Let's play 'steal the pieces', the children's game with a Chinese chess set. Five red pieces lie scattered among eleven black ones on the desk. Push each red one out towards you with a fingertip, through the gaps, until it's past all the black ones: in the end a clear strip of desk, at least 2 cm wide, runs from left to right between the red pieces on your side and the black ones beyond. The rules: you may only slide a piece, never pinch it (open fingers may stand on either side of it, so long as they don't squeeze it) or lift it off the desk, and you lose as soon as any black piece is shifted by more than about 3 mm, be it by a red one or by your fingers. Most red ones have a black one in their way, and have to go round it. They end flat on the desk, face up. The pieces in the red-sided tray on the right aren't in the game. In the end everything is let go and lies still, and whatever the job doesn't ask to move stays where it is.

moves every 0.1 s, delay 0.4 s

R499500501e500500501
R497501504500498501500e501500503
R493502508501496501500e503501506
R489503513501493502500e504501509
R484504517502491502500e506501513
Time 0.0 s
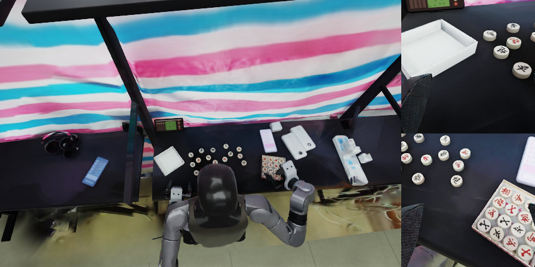C562 R577725326462561569589505545083e583716260 L474747321508528596600503491082e468715234

R480506520502490502500e507500515
R476507522502489503500e507500517
R473508524501488503500e508499520
R471509524501488503500e508499523
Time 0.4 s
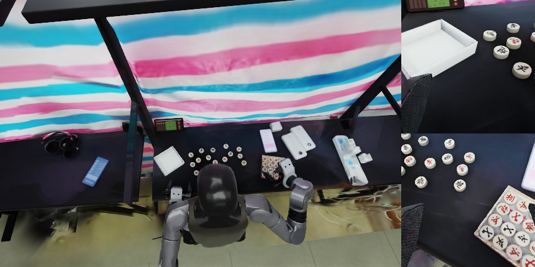C562 R574726329457559568587506549083e584717262 L474747321508528596600503491082e468715234

R469510524501488503500e507498523
R468511523500489503500e506496523
R468512522500490502500e506494524
R470514520499491502500e506493524
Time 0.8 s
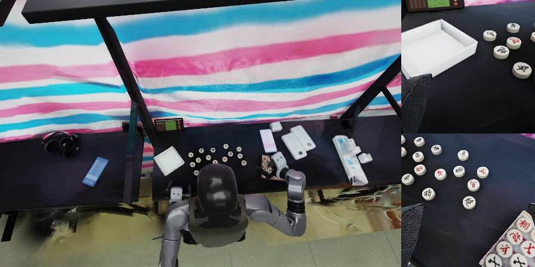C562 R566729338447556563580508560083e586717269 L474747321508528596600503491082e468715234

R472515518498493501500e505492523
R476516517498495499500e504491523
R480518516497497498500e503490522
R485519515497500497500e503489520
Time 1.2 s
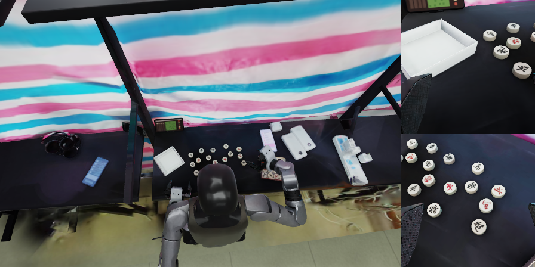C562 R555733346438555556571510569083e588715277 L474747321508528596600503491082e468715234

R491519514497502496500e503488518
R497519513498503495500e502487516
R502518513498504494500e502487514
R506516513499506494500e501488513
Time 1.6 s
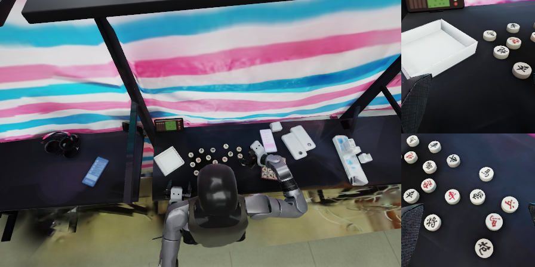C562 R548739352437558551568510573083e589712286 L474747321508528596600503491082e468715234

R510514512499507494500e501489511
R512512510500507494500e501490508
R513508510500506494500e501490507
R512505509501505495500e501492506
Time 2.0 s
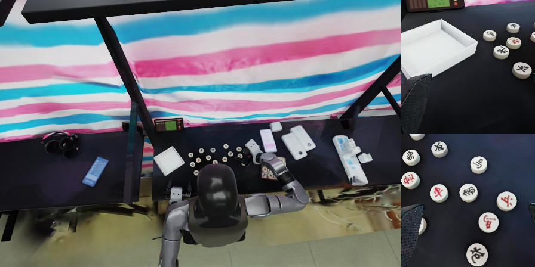C562 R547747356444565551572508569083e590708291 L474747321508528596600503491082e468715234

R510501509502505496500e500493504
R506498507502503498500e500495503
R503495506e500497502
R501493506
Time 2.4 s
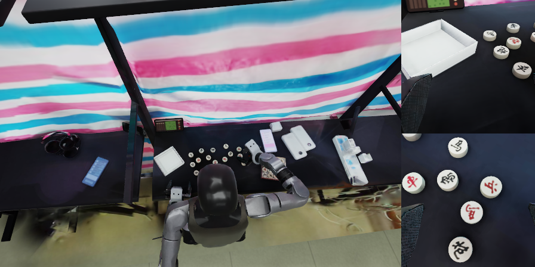C562 R552753358453571553577503564083e590705294 L474747321508528596600503491082e468715234

R500492506503500500500
R500492506503500500500
R500492506503500500500
R500493505
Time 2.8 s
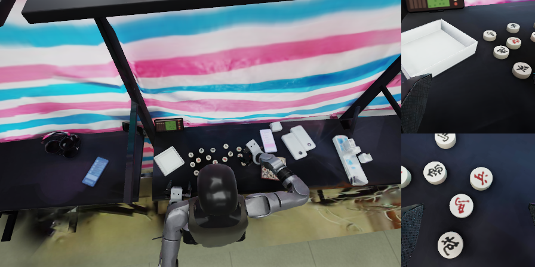C562 R554755359457573554579501561083e590704295 L474747321508528596600503491082e468715234

R499494504
R499496503
R499498501
hold
hold
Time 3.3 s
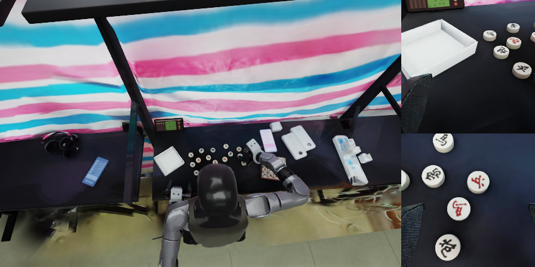C562 R554754360457572555579500561083e590703295 L474747321508528596600503491082e468715234

hold
hold
hold
R497502504499500499460
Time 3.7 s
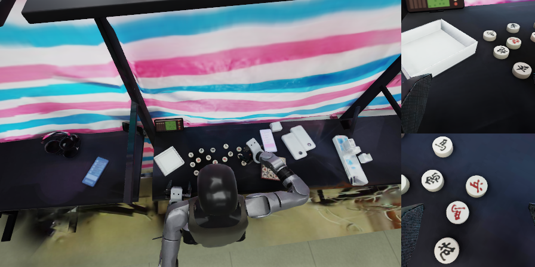C562 R554753360457571556579500561083e590703295 L474747321508528596600503491082e468715234

R494503509498499498460
R493506512495499496460
R496510510493500494466
R496512508492501494478
R497512508492501494492
R497512509492501494500
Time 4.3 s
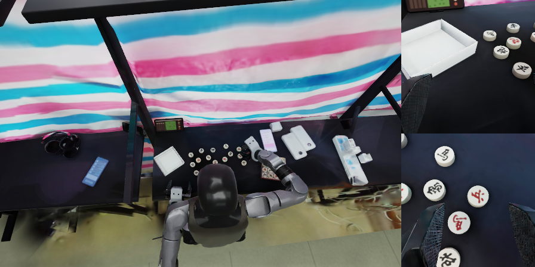C562 R552752363457571555579500562043e589704298 L474747321508528596600503491082e468715234

R497512509492501494500
R496513508492500495500
R496513508493500495500
R497514508494500495500
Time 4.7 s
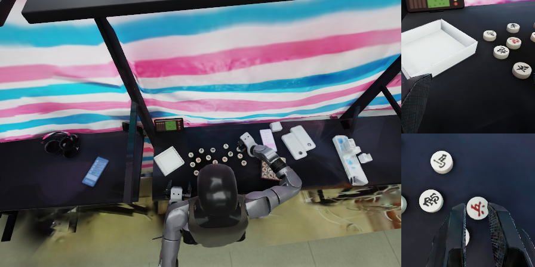C562 R549754367461577550579500562015e585706305 L474747321508528596600503491082e468715234

R497514508494500495500
R498515506495500495500
R499516504496500496500
R501518502498500497500
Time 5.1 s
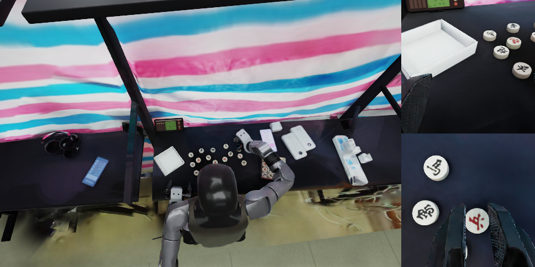C562 R547757371465582544579500562015e580707312 L474747321508528596600503491082e468715234

R500517502
R500510501
R501505498
R503501496
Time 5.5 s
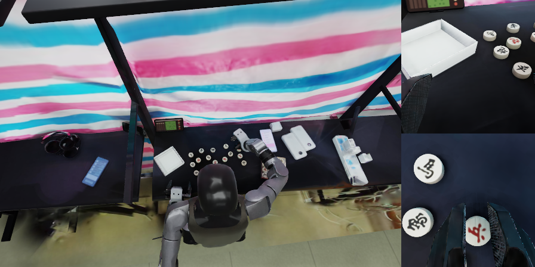C562 R546762372469586540579501561015e576708315 L474747321508528596600503491082e468715234

R505500496500500500500
R507499494501501500500
R508498493501502501500
R509497493501502500500
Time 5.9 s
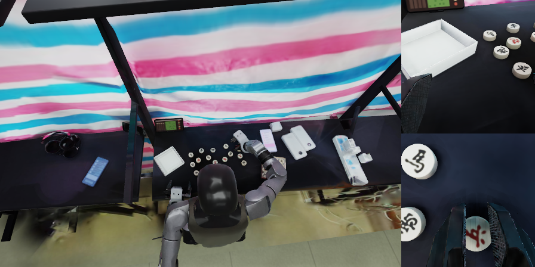C562 R547766372470587540580500561015e575710315 L474747321508528596600503491082e468715234

R506497495501502501500
R506497494501503501500
R507498493501503501500
R507497492501503500500
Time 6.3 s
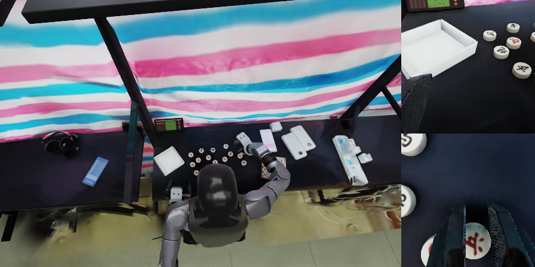C562 R551766369471587540581500559015e578710312 L474747321508528596600503491082e468715234

R507497491501503500500
R506497490501504501500
R506498490500504501500
R504498490501504501500
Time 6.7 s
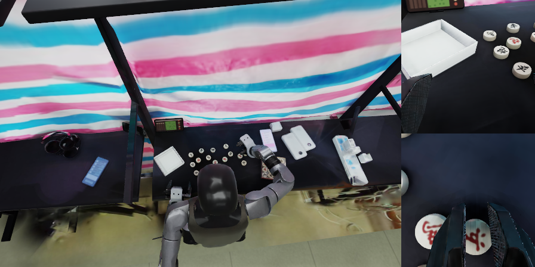C562 R555766366473587542584500555015e582709309 L474747321508528596600503491082e468715234

R504498490501504501500
R504498489501504501500
R503497489501504501500
R503497489501504501500
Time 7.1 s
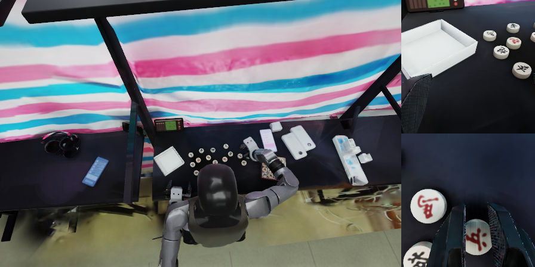C562 R559766362475587543587500550015e585709304 L474747321508528596600503491082e468715234

R502497489501504501500
R502497489501504501500
R501498488501504500500
R501498488501504500500
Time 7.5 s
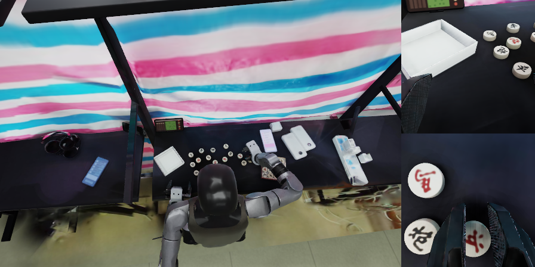C562 R561766357478587544589500545015e587708300 L474747321508528596600503491082e468715234

R500498487501503501500
R500498487501503501500
R499498487501503501500
R499498487501503501500
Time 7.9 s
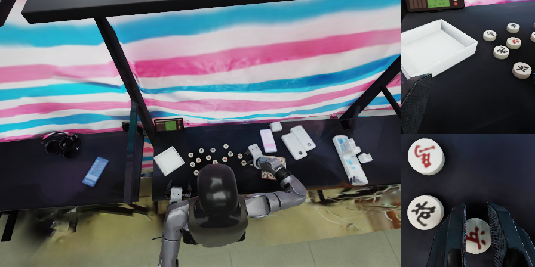C562 R563766352481587546592499540015e589707295 L474747321508528596600503491082e468715234

R499498486
R499498486501502501500
R498498488
R498499487
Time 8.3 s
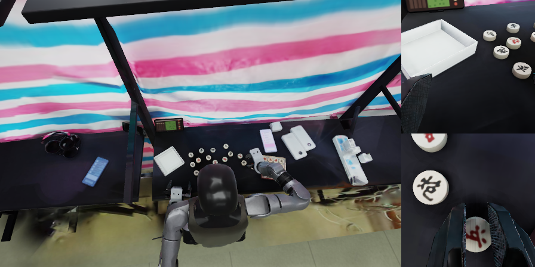C562 R564766347483587547593499535015e591705291 L474747321508528596600503491082e468715234

R498499486501501501500
R498499484
R497499487
R498499487501501501500
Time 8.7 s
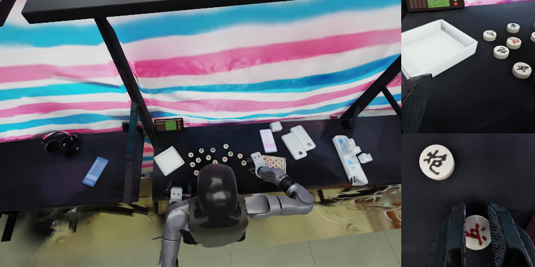C562 R565766342484587547594499533015e593702286 L474747321508528596600503491082e468715234

R498500486
R499500484
R498499486
R498499488
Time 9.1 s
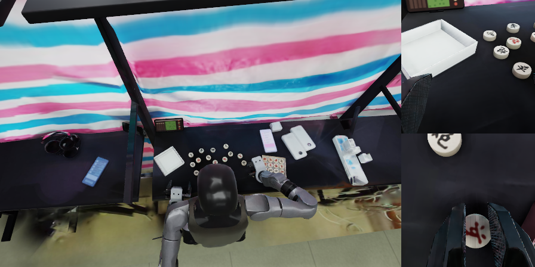C562 R565765336484586548595500532015e593699283 L474747321508528596600503491082e468715234

R498500488
R498494492
R498487497
R493483507503506501500
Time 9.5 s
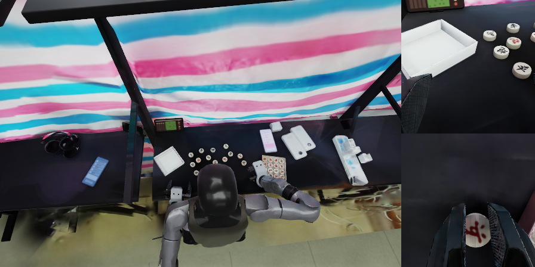C562 R565765331484586548595500531015e594696280 L474747321508528596600503491082e468715234

R489484514507513503500
R486485516509516504500
R488488513508516504500
R488489511507516503500
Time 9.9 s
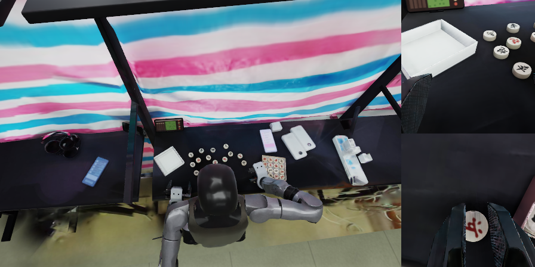C562 R565761330486585550595498530015e594693279 L474747321508528596600503491082e468715234

R488489512507516502500
R487490512507516501500
R488491511507516500500
R488491510507516499500
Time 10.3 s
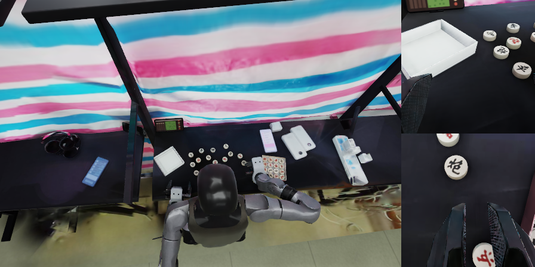C562 R561755338493578563599499513015e593698279 L474747321508528596600503491082e468715234

R488491511508515498500
R492496505504509498500
R497501499501504499500
R501504496
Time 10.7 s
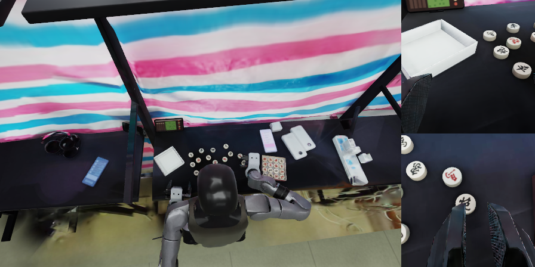C562 R556749344505569572600501492015e590710283 L474747321508528596600503491082e468715234

R499503498
R498503498
R497503498
R498502498
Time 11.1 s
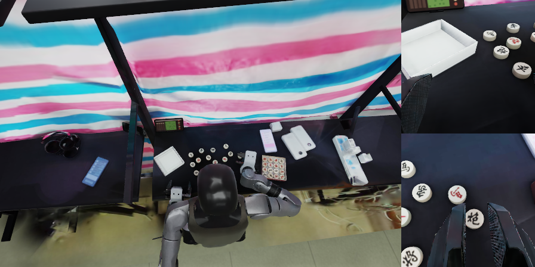C562 R554747347514565575598500481015e586718287 L474747321508528596600503491082e468715234

R498502499
hold
hold
hold
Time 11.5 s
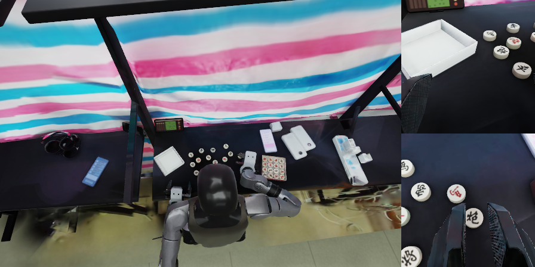C562 R554747347514565575598500481015e586718287 L474747321508528596600503491082e468715234

hold
R500502506497500500500
R499504511495500501500
R499507513492500501500
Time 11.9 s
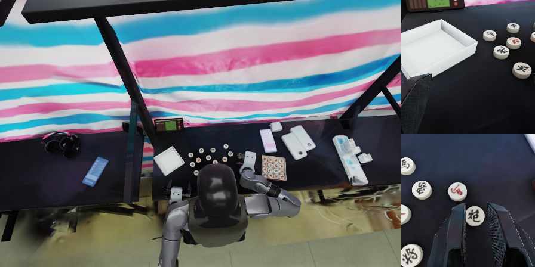C562 R554747346514565575598500481015e586718287 L474747321508528596600503491082e468715234

R500508509492500501500
R500508509492501501500
R499509510491501501500
R499509512491502501500
R500509509492501501500
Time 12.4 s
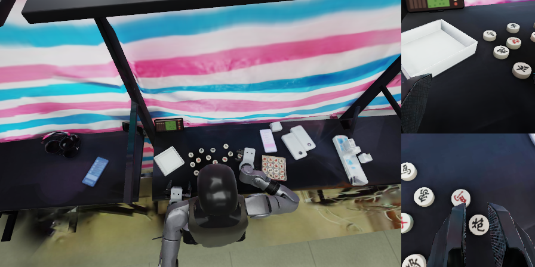C562 R553748350513568572598501481015e585718291 L474747321508528596600503491082e468715234

R501509509492501502500
R500509511492501502500
R498510513492502502500
R499509509493501502500
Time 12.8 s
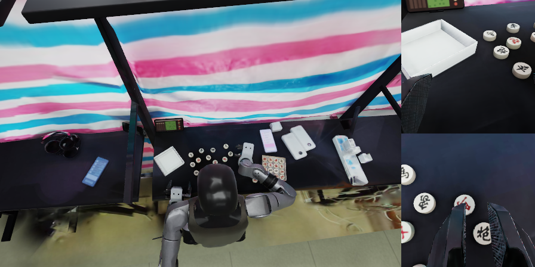C562 R553750355513574566598500480015e583718297 L474747321508528596600503491082e468715234

R500510508494501501500
R500510509494501502500
R499511512494501502500e488507510
R499509509495501502500e488508507
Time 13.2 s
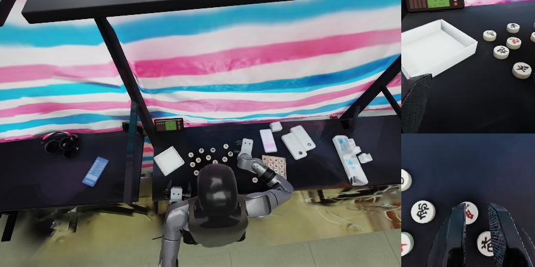C562 R553753359514580559597500478015e581718302 L474747321508528596600503491082e468715234

R501508508497501501500
R504508509499501500500
R501511509498500501500
R500509507
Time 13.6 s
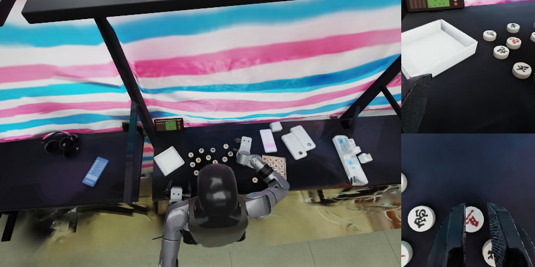C562 R552758361512585552597500477015e578719305 L474747321508528596600503491082e468715234

R499509504e490510499
R499511503e489513496
R500506502
R504499501
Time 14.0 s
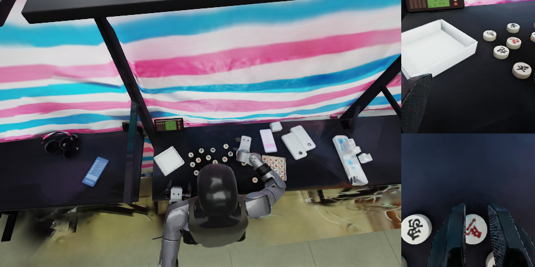C562 R552762363512586549597500476015e575721306 L474747321508528596600503491082e468715234

R497496498
R493496495501498501500
R490496493501497501500
R488496491501495501500e496508493
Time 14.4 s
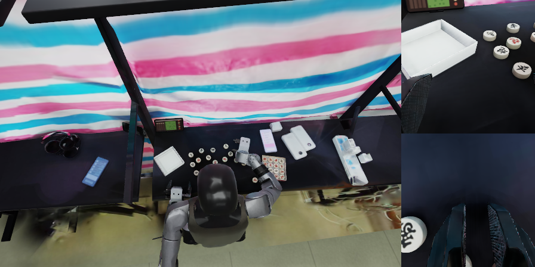C562 R552767363512587548597499476015e573724305 L474747321508528596600503491082e468715234

R487496490501494501500e496508492
R488496490501493500500
R490496489501492500500
R489496488501492500500
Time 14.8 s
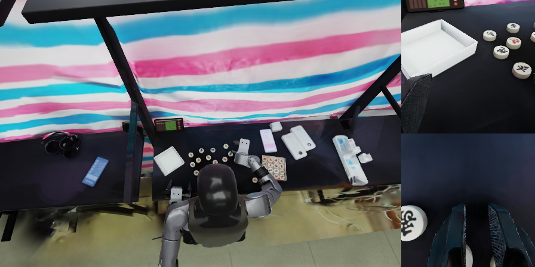C562 R551767360512587548597499477015e573725303 L474747321508528596600503491082e468715234

R489497487501491500500
R490497487501492500500
R492497486501492501500
R492496486501492501500
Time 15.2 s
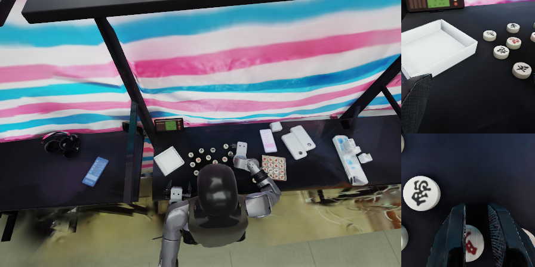C562 R547766356508587549599500484015e572727300 L474747321508528596600503491082e468715234

R492496486501492501500e501503489
R492497485501492501500e500504489
R494497486501493500500
R495496487501493500500
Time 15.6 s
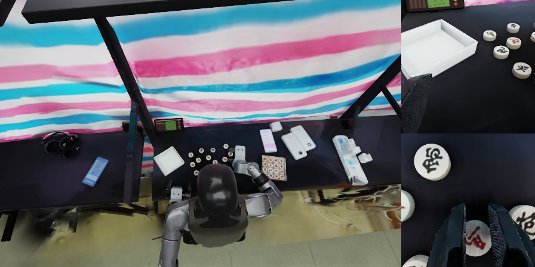C562 R545766351505587549600499492015e574728297 L474747321508528596600503491082e468715234

R495496486501494500500
R495497485501494501500
R495497484501494501500
R495497485501494500500
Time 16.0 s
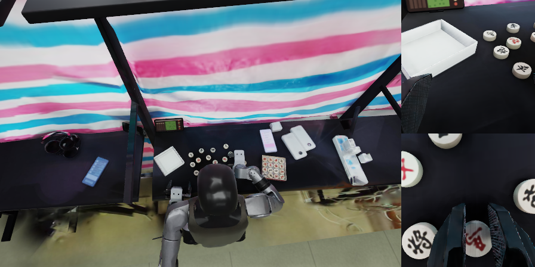C562 R544766345500587549600500501015e575729292 L474747321508528596600503491082e468715234

R495497485501494500500
R495498484501495500500
R495499483500495501500
R494499483500495501500
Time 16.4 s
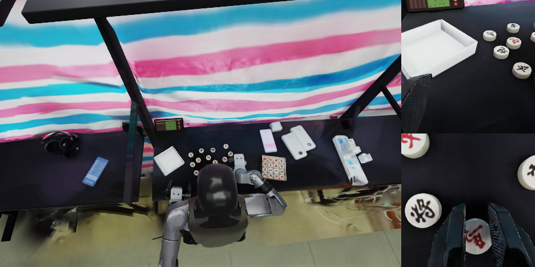C562 R543766340498587550600500505015e576729288 L474747321508528596600503491082e468715234

R495498483500495501500
R495498483500496501500
R495498484500496500500
R494499485500497501500
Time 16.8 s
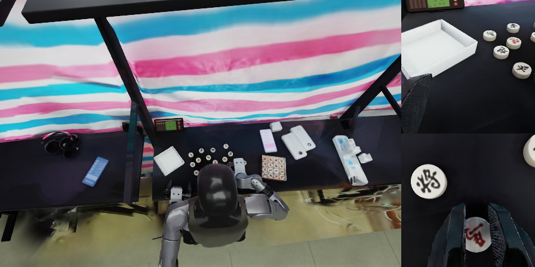C562 R542766335496587550600499509015e578728284 L474747321508528596600503491082e468715234

R495492490
R496485496
R493482505503491501500
R491484510506485502500
